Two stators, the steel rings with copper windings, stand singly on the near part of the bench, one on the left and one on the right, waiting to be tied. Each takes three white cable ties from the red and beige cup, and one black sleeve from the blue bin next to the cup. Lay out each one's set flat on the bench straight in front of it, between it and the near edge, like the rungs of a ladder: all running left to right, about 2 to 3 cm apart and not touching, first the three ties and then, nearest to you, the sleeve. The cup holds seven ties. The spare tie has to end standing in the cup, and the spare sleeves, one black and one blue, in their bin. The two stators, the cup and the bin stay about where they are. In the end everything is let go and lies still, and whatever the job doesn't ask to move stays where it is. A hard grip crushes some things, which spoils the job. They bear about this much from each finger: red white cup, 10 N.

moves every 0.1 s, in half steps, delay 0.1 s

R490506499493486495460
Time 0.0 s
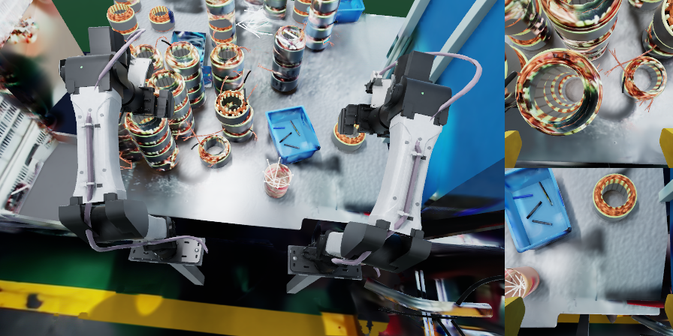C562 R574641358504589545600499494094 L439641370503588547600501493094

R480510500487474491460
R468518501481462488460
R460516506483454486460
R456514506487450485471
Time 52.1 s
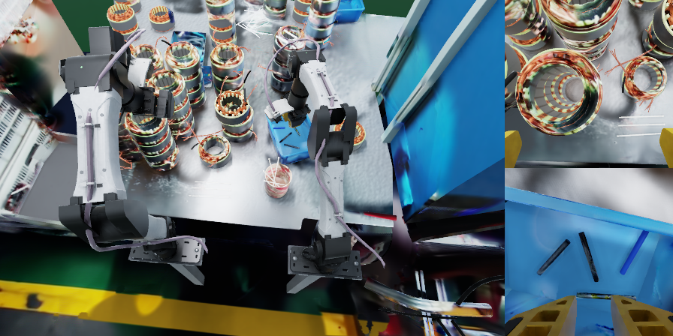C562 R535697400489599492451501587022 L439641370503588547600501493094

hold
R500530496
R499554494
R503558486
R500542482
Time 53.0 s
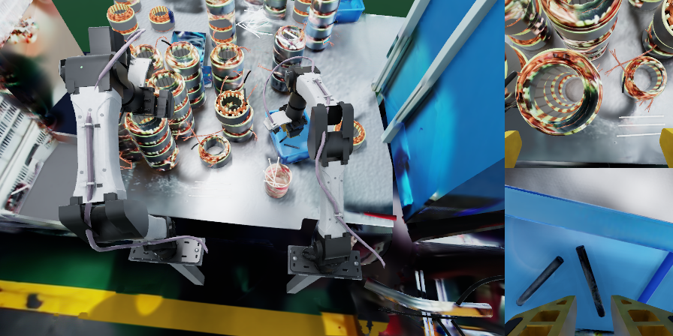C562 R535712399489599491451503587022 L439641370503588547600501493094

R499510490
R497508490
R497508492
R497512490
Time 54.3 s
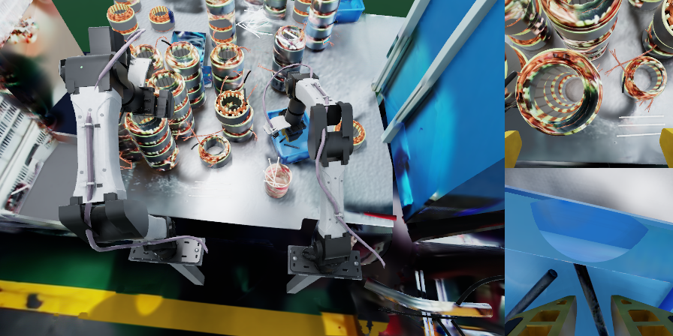C562 R535716399489599492451502587022 L439641370503588547600501493094

R499498494
R500498496
hold
hold
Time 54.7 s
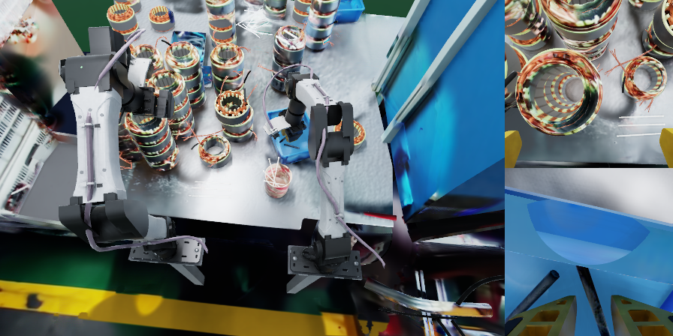C562 R535716399489599492451501587022 L439641370503588547600501493094

hold
R500498500500500500479
R500498500500500500479
R500498500500500500495
hold
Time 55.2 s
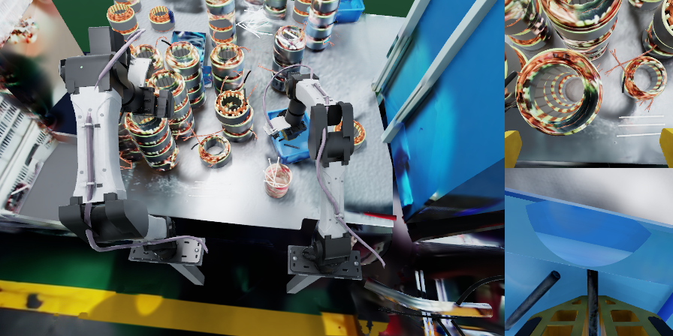C562 R535716399489599492451501587004 L439641370503588547600501493094

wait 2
R499486510504500502497
R498474520508500501497
R499442528512500501497
R499410536514500503497
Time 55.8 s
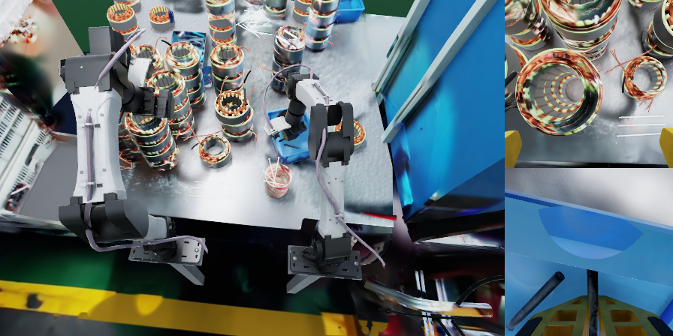C562 R535715398489599490451503587004 L439641370503588547600501493094

R500384542518500502497
R500374540518500502497
R501410534516500503497
R501454530514500503497
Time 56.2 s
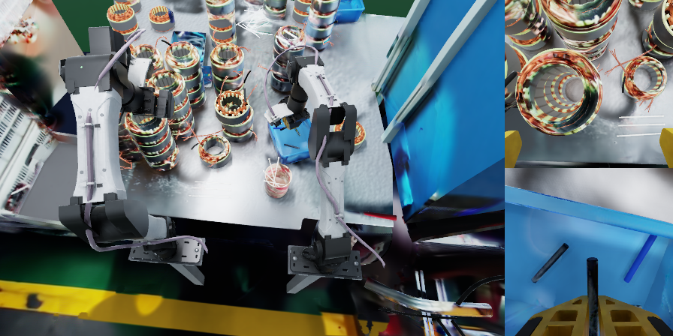C562 R535697402488599496451498587004 L439641370503588547600501493094

R503488516506500501497
R503492514
R503494514
R503494516
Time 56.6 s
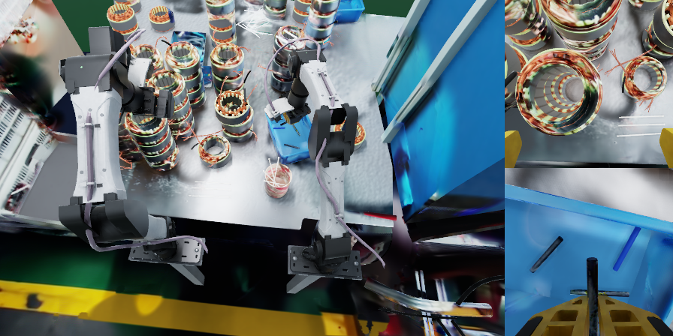C562 R535696402488599497451497587004 L439641370503588547600501493094

R503500512
R503502510
R501506506
R500508502
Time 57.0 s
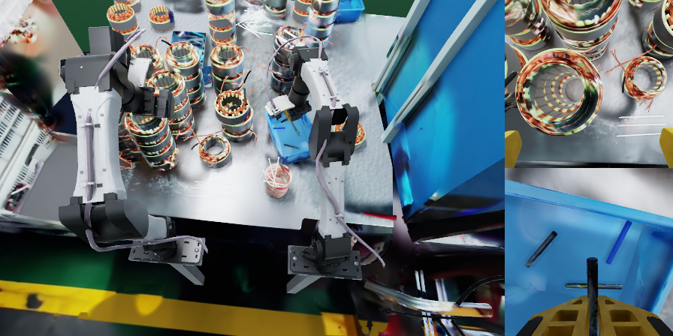C562 R535694403488599499451495587003 L439641370503588547600501493094

R500508502
R500508500
R500504500
hold
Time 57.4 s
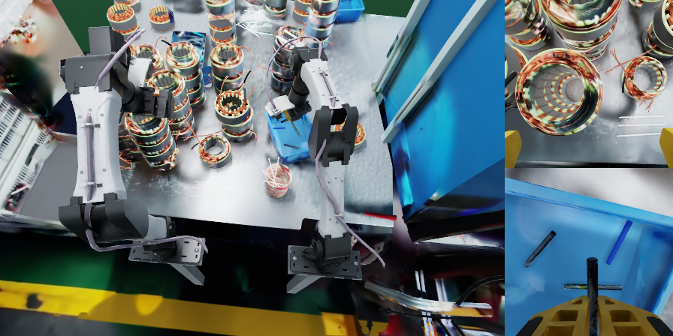C562 R536695404488599498451496587003 L439641370503588547600501493094

hold
R484498483504506498498
R473492468510510495498
R458484440515520491498
R441460427525528488498
